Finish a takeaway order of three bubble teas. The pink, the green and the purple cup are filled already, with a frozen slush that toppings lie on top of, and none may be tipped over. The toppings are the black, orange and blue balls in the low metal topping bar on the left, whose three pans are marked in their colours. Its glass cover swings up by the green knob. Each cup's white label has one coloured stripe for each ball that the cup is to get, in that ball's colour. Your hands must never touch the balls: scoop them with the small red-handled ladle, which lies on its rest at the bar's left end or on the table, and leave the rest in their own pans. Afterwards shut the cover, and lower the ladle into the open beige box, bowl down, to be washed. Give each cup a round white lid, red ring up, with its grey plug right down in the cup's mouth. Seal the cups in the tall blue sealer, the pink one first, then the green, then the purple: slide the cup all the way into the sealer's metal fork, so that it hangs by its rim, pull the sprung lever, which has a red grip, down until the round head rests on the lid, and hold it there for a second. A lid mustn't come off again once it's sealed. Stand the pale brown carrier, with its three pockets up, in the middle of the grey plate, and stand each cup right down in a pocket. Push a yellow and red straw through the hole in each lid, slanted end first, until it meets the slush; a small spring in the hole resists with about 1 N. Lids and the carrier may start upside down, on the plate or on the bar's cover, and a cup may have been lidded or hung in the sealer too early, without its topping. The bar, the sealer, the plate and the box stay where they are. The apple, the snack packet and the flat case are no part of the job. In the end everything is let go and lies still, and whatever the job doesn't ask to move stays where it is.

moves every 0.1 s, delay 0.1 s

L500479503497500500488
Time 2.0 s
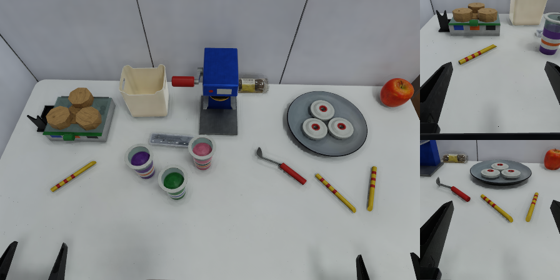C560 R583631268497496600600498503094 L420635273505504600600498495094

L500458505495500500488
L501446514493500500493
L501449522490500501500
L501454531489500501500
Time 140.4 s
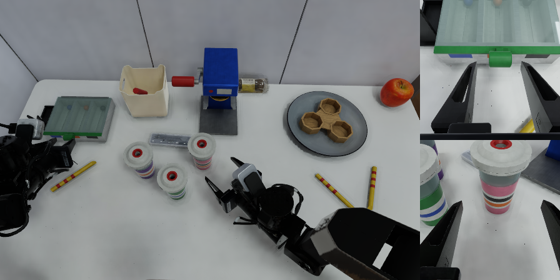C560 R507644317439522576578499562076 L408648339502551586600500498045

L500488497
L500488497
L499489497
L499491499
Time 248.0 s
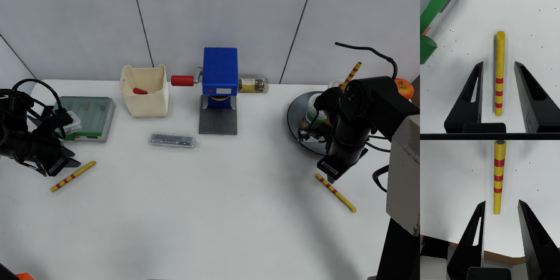C560 R578655313516597481578500563031 L418651325526594523567500425031

R504527493
R504519495
R504513497
R503507499
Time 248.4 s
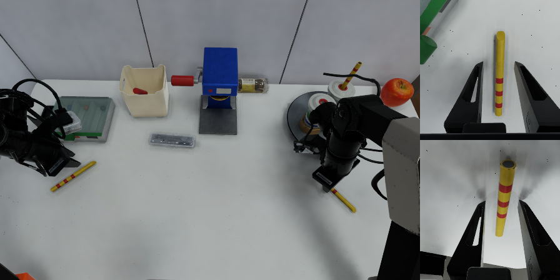C560 R579663311516597480578500563031 L418651325526594523567500425031

R502503499
R502502499500500500468
R502502499500500500468
R502502500500501499483
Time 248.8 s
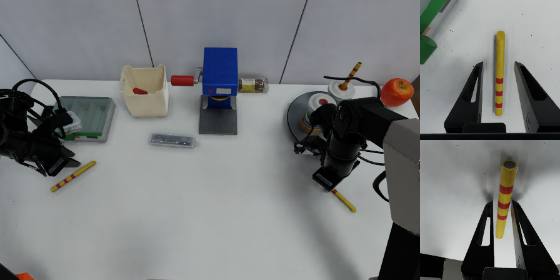C560 R579663311516597481577500563010 L418651325526594523567500425031

R502502500499501499490
R502502500499500500490
R501502500499500500490
R501484500
R501465500
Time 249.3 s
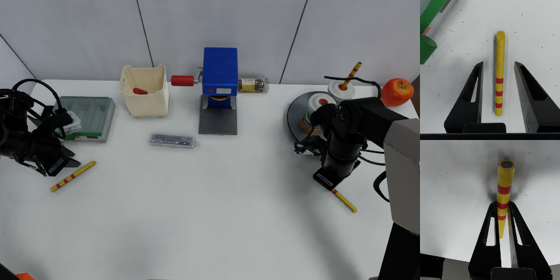C560 R580662310516596479578501563010 L418651325526594523567500425031

R500471502
R499486503503500500490
R499495501
R499497500
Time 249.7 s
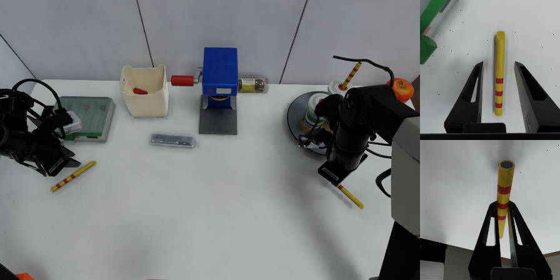C560 R580655311516597480578500563010 L418651325526594523567500425031

R499498499
R499498500
R499498500
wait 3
R499489507506500505490 L503512500500501500500
R498479514512500510490 L507523501
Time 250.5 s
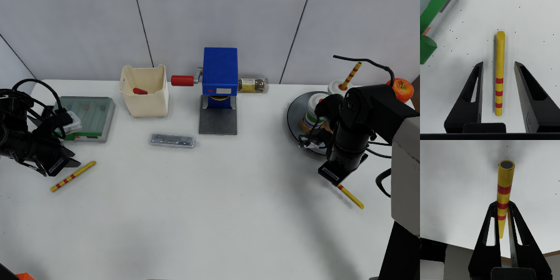C560 R579655311515597481577501563010 L418652325526593524567501425031

R498470518516501512490 L509528499498501500500
R499468519517502512490 L507528500
R499468520517501512490 L505522501
R499468520517501512490 L503517500
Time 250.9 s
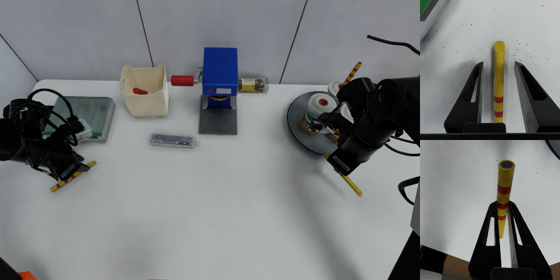C560 R578643318498600502578501563010 L421662326526594523566500425031

R499468520517501512490 L502509500
R499469520517501513490 L501504500
R500469520517501513490 L501503499499500501469
R500468519516501512490 L501503499499501500469
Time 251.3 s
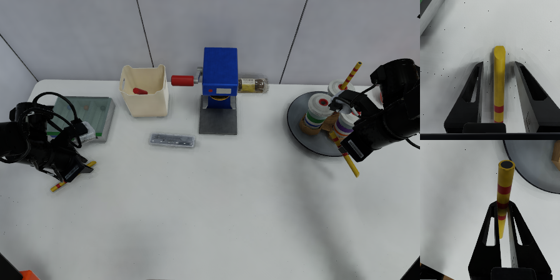C560 R577631326480595524578500563010 L421663326526594523566500424018

R500468519516501512490 L500503499499500500483
R500468519517501512490 L499503499499500500491
R500468519517502512490 L500503499499500500491
R500468518516501512490 L500503499499500500491
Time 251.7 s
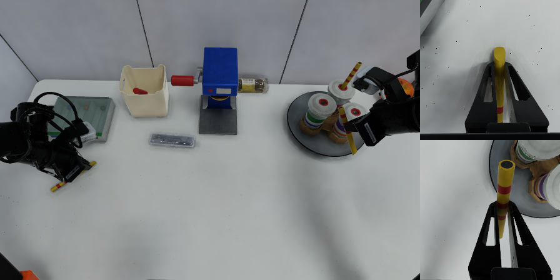C560 R576618334465582546579499562010 L422663326526594523565500424010

R500474519515501512490 L500503499
R500479521516501512490 L500503499
R499486520514501511490 L500488499
R499492518513501510490 L500473499
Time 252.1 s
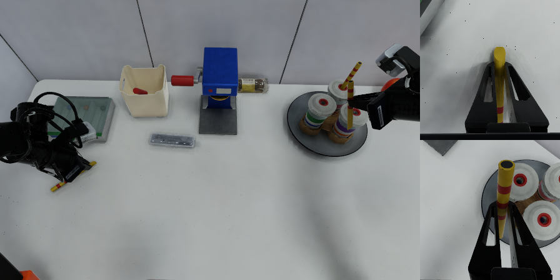C560 R575609342453563562579499561010 L422663325526594521565499424010

R500496514509501507490 L499469502
R500500516510500508490 L499478505504500501491
R498499522513500511490 L500489502
R500503514508501507490 L500494501
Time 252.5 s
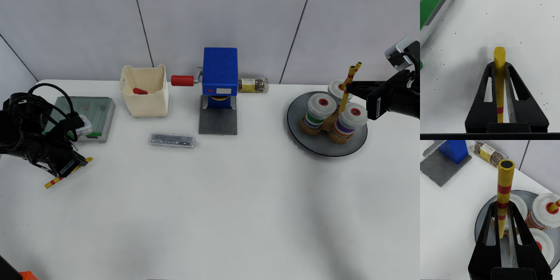C560 R574606350446544572580499561010 L421656326526594521565499424010

R500504511507500506490 L500495501
R499502514508500507490 L500495501
R500503514508500506490 L500495501
R500506510505500505490 L500496500
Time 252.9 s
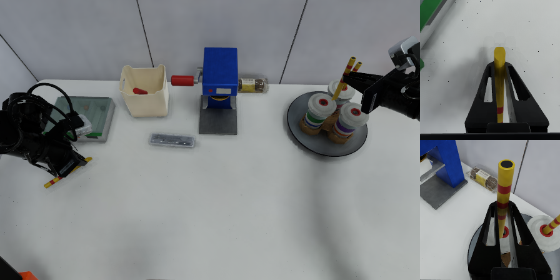C560 R574605355443531576580498560010 L421656326526594522565500424010

R500509506503500503490 L500497500
R500509504
R499510503501500502490
R498509502
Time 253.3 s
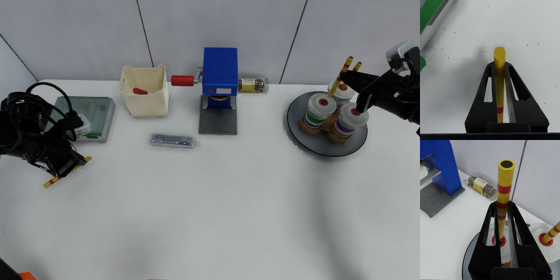C560 R574608358443526578580498560010 L421655326525594523565500424010

R498511502501500502490
R499509502
R499507501
R499504500
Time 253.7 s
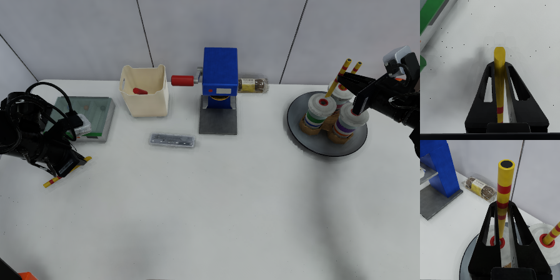C560 R574610359443524578581499559010 L421655326525594523565500424010

hold
hold
R499502499
hold
hold
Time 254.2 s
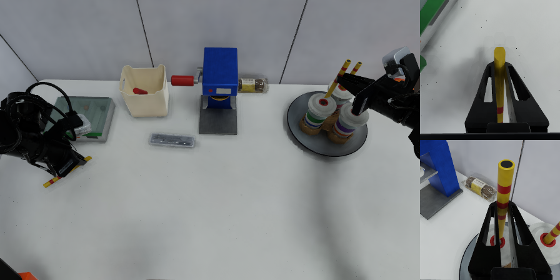C560 R574611358443524578581499559010 L421655326525594523565500424010

hold
hold
R500502499
R502504499
R502506499
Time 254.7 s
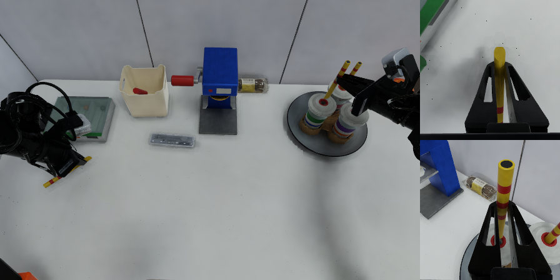C560 R574611358442524578580499560010 L421655326525594523565500424010

R502507500
R501508500
R501509500
R502509500
